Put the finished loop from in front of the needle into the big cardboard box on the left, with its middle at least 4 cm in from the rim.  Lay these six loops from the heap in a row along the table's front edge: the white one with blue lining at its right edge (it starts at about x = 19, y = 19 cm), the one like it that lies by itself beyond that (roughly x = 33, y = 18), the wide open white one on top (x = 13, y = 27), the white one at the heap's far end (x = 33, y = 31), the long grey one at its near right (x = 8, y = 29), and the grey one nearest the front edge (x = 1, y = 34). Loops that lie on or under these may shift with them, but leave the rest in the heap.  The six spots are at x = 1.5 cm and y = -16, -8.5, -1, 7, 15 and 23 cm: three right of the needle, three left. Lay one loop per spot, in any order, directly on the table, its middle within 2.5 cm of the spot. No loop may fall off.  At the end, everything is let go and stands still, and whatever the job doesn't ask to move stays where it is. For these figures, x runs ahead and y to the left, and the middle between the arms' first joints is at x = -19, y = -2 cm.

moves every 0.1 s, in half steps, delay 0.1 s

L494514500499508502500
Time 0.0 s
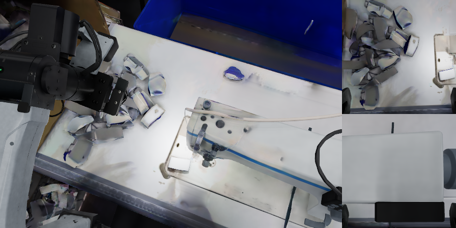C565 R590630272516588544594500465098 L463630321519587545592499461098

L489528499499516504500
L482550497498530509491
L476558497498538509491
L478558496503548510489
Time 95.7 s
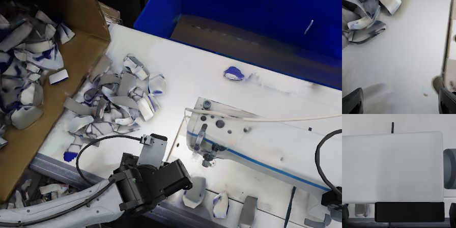C565 R590630272516588544594500465098 L480686301491577563596524485074

L502486556492498486505
L502480577492492481500
L517476564495496483500
L534470571498500480500
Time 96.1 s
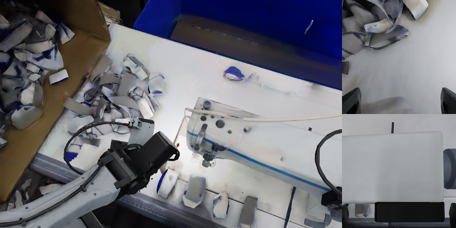C565 R590630272516588544594500465098 L473686310485581557597523494079

L538468578500498479500
L533466595501492477500
L534468577504496478500
L541470580504496478500
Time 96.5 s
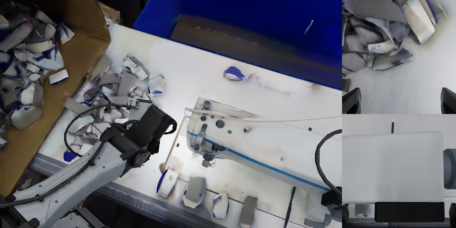C565 R590630272516588544594500465098 L473685322484582554598519500079

L544474585500496479500
L547474599499492477500
L543476581500494479500
L546480576498492480500
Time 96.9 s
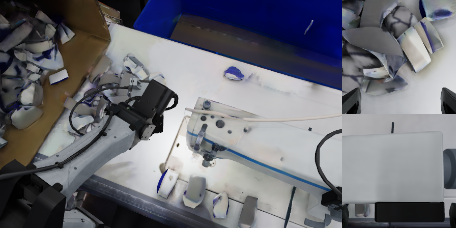C565 R590630272516588544594500465098 L476683334484584552599515505079

L551486579496490478500
L554492588491486478500
L543494564490488480500
L540502555488488481500
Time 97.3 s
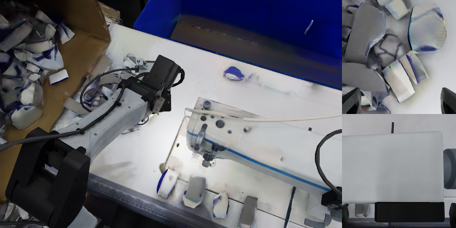C565 R590630272516588544594500465098 L482683347486586550599511511079

L537506545486488481500
L538510549486488481500
L534510542487490483500
L528506531489492485500
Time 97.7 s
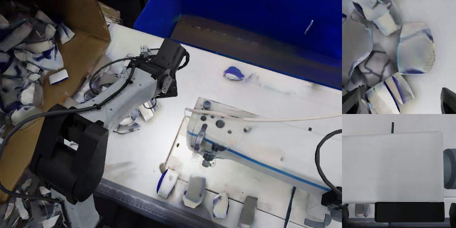C565 R590630272516588544594500465098 L485684355486588545599508515079

L523510520492494486500
L521514513494496487500
L517516509494496487500
L519514513495496489500
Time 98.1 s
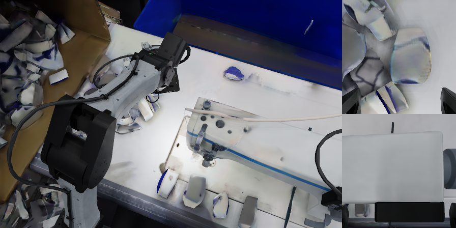C565 R590630272516588544594500465098 L486687358487590542598507517079

L520512517497498489500
L520510519498498488500
L520510517498498488500
L520504517500498487500
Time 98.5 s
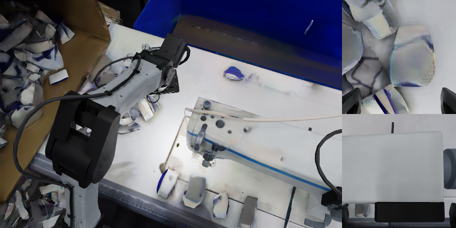C565 R590630272516588544594500465098 L485690358486591539598508518079

L522498518502498487500
L524492518504498486500
L524492518504498486500
L524492518504498486500
L524492518504498486500
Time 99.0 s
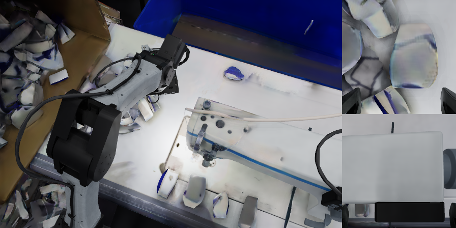C565 R590630272516588544594500465098 L486691358486591539598507518079

L519494515503500489500
L513496509502500491500
L507500504
hold
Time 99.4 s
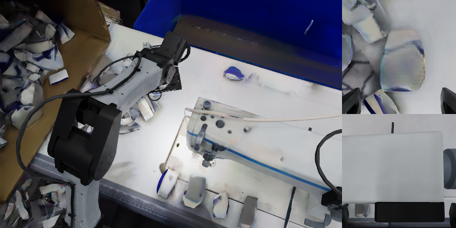C565 R590630272516588544594500465098 L488690360491591540598502518079

hold
hold
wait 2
L497516509500498506495
L495534518499498511495
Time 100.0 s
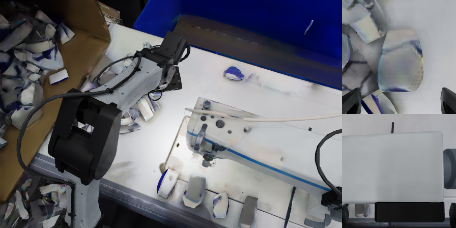C565 R590630272516588544594500465098 L488690361491591540598501519077

L494546521497498511495
L489546518500498513500
L485534519501498510500
L484524522505498509500
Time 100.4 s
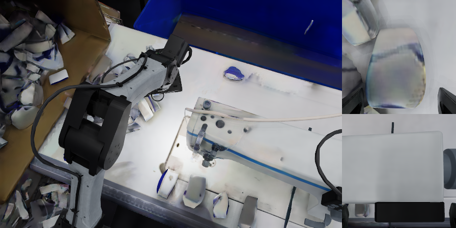C565 R590630272516588544594500465098 L489698363490592537598504519073

L484522522507498508500
L485524519505500509500
L488518514505500509500
L488510508503500510500
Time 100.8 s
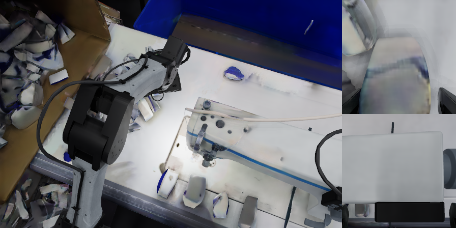C565 R590630272516588544594500465098 L489702365489592538598503520073

L489502503503502510500
L489498503503502510500
L488498502503502510495
L488498502503502510495
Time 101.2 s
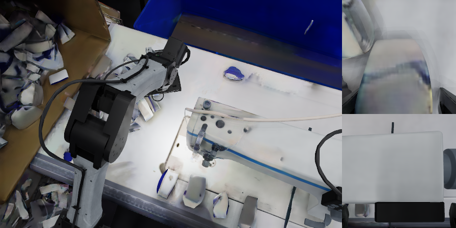C565 R590630272516588544594500465098 L488703366489592538598503520072

L490500501500502508494
L491500498500500506494
L495502497499500504494
L497502497499500502494
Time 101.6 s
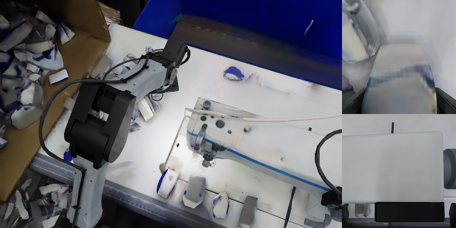C565 R590630272516588544594500465098 L487702367486591540598506520062

L499502496498500501494
L501502496498500499494
L501504496498500499494
L501504496498500499494
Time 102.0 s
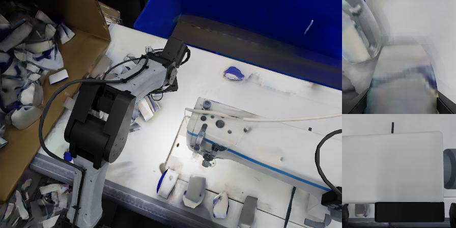C565 R590630272516588544594500465098 L487702367486591540598507520054

L501502496498500499494
L501502496498500499494
L501502496498500499495
L501502496498500501495
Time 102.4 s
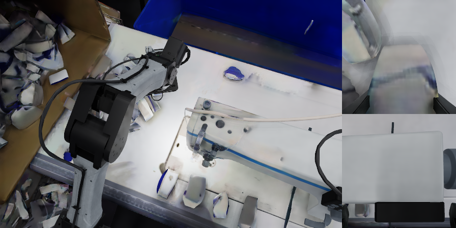C565 R590630272516588544594500465098 L487702367486591540598507520051

L503492497498500501507
L506482498
L513466500
L515456502
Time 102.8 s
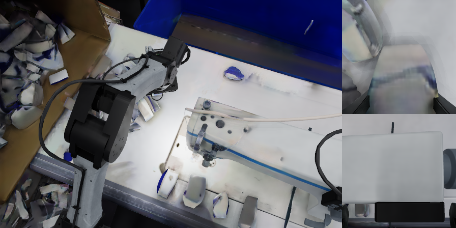C565 R590630272516588544594500465098 L487702366485591539598508520051

L520438490
L520426477
L520422469
L522412470
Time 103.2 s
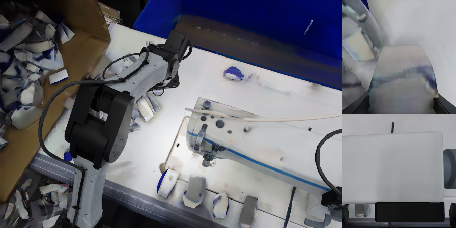C565 R590630272516588544594500465098 L488697366484592537598509520051

L518418482507498496500
L512430492511498495500
L507446496509498495500
L507456496510498497500
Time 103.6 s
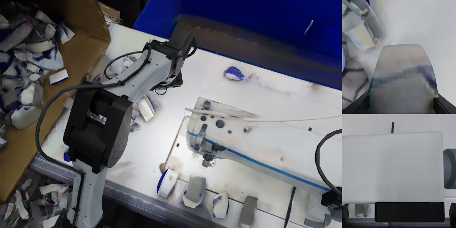C565 R590630272516588544594500465098 L490692364485592536598509519051

L507458496510498497500
L508456498510498497500
L506460498510498497500
L504474499506500498500
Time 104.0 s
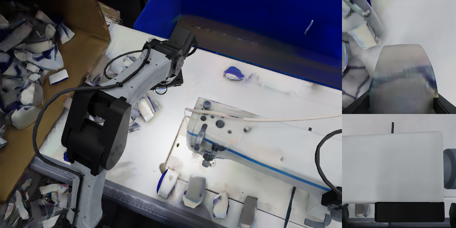C565 R590630272516588544594500465098 L491688363486591538598507520051

L500490500
hold
L498506501
L500506500
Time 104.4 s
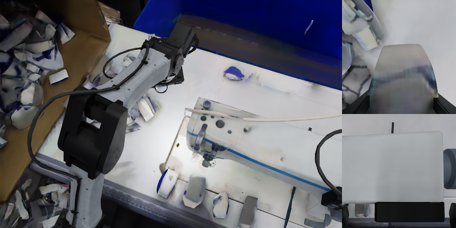C565 R590630272516588544594500465098 L491686363486591540598506520051

L500506500
L500506500
L500506500
L500506500
L500506500
L500506500
L500504500
L496500474498504501500
L493494450498510501500
L487490422500516500500
L488472418503520497500
L494462425508522493500
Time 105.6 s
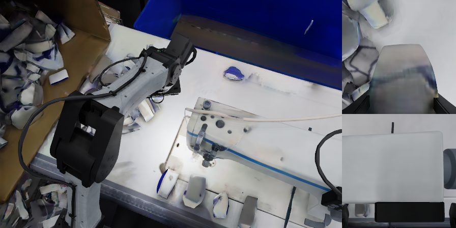C565 R590630272516588544594500465098 L487687351484592535598511515051

L494468431510524491500
L488482426506524492500
L486492425504526493500
L498494451503522491500
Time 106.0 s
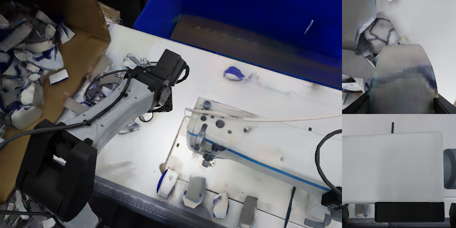C565 R590630272516588544594500465098 L483683339487591539599511508051

L498498451503524491500
L493502448503526491500
L480508429502528491500
L491502450503524491500
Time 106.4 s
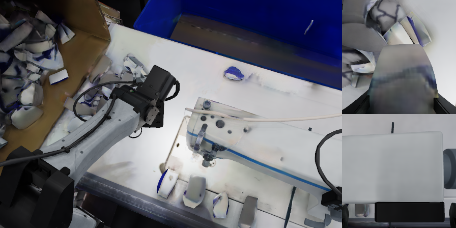C565 R590630272516588544594500465098 L478683329490591540599511498051

L489506455503524489500
L482514453503526489500
L469522438499528490500
L479512458502522491500
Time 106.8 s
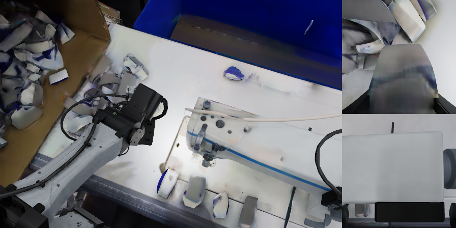C565 R590630272516588544594500465098 L473685319495591540599510488051

L480512462503524491500
L475520453502526491500
L462528438500528492500
L478518456500526492500
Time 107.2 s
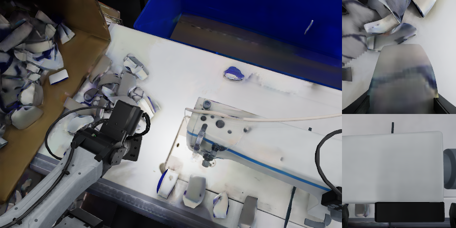C565 R590630272516588544594500465098 L464687310500591542597510479051

L480524456498528492500
L479534450496528493500
L474542441494528494500
L489530455496526493500
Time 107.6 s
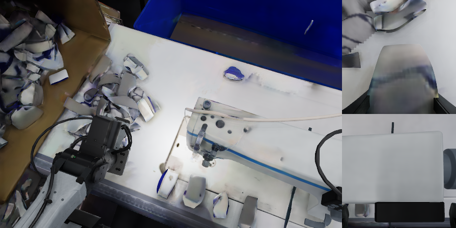C565 R590630272516588544594500465098 L459690305503590543596510472051

L505534475495522491500
L513540488495518491500
L515544493497514490500
L516534504502512491500
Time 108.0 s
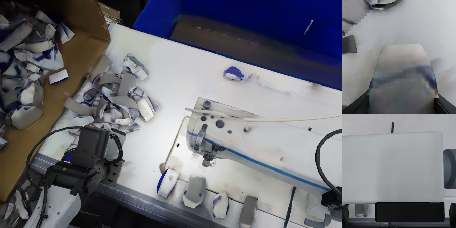C565 R590630272516588544594500465098 L456695300505592539593510466051

L517524514505508490500
L518520518505506488500
L518520518507506488500
L517520516507506488500
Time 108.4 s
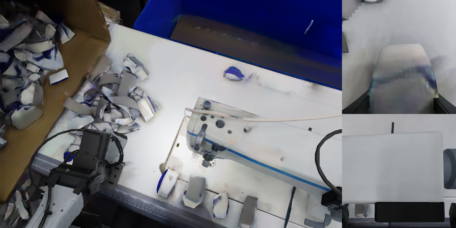C565 R590630272516588544594500465098 L456699300505592539593510463051

L519520513505506490500
L519516513505504490500
L517510514505504490500
L516506510505504490500
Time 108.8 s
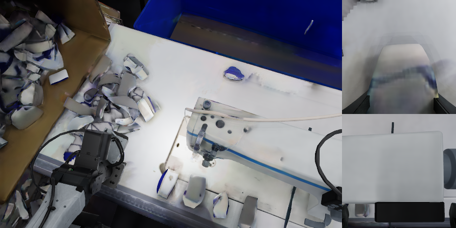C565 R590630272516588544594500465098 L456701301506592539592510463051

L515506508503504491500
L516506506503504491500
L516506506503504491500
L513504502502504491500
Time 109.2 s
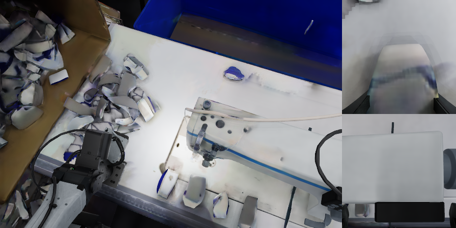C565 R590630272516588544594500465098 L457702301506592539592509463051

L511502503502504491520
L506500500501502496520
L502502499499500498512
hold
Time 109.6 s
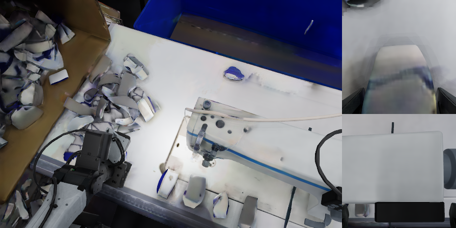C565 R590630272516588544594500465098 L458702301511591540592506461070

hold
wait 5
L495476491
L494454481
L492424473
